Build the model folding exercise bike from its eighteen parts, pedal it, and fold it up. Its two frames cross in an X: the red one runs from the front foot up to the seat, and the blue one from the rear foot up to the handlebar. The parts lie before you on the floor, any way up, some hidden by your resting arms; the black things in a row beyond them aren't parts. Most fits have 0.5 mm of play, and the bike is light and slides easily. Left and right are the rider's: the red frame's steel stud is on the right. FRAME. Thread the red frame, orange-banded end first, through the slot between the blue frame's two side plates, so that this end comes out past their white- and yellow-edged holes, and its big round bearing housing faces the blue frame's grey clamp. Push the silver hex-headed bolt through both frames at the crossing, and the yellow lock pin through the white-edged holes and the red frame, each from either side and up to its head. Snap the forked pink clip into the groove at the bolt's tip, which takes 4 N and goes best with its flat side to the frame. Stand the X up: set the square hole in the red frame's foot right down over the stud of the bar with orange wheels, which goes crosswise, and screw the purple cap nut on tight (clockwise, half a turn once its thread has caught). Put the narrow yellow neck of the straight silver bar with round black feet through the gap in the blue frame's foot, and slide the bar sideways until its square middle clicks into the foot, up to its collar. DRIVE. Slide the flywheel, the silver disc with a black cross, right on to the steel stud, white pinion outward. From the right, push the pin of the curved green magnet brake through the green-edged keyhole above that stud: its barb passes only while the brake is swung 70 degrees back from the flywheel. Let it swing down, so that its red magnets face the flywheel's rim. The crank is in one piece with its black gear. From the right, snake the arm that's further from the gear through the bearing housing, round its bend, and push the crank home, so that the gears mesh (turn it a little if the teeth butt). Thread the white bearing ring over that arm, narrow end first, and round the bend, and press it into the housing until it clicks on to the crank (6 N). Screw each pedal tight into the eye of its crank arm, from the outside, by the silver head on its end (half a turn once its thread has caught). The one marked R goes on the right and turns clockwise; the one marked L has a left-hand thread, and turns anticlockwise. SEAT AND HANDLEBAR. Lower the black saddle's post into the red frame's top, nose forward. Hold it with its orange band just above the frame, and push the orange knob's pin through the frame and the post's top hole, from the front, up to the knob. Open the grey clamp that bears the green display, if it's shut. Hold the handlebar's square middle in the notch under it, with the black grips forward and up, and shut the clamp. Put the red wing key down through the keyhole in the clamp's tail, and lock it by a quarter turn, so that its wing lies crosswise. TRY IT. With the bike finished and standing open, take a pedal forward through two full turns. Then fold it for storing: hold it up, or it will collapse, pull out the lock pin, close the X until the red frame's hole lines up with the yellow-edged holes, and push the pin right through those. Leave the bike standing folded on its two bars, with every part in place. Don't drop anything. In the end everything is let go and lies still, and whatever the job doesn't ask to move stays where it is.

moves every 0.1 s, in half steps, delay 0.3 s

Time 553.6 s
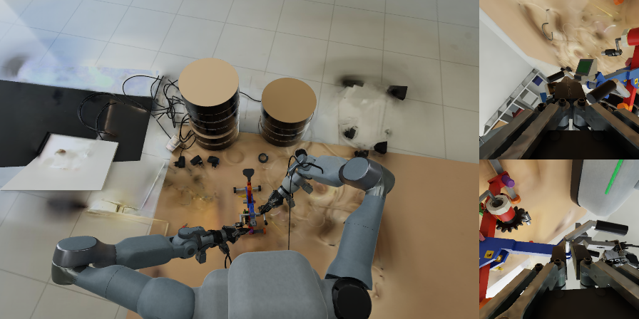C566 R522810319434552446506431428009e599693321 L513801300582551526444561556000e380708262

L499482516
L500476520
L502472529
L500470537
L498476541
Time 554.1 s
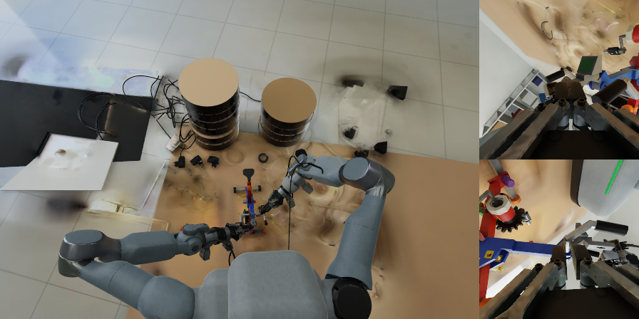C566 R522810319434552446506431428009e599693321 L516801303582551526444561556000e382710267

L497484542e500500500
L496494545e504504505
L498498547
L496506545
L497510542
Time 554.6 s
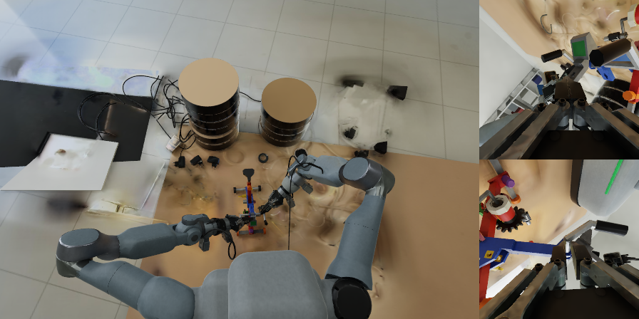C566 R522810319434552446506431428009e599693321 L516796311582551526444562556000e382708267

L497516540
L498520537
L498526531
L498528524
L499524518
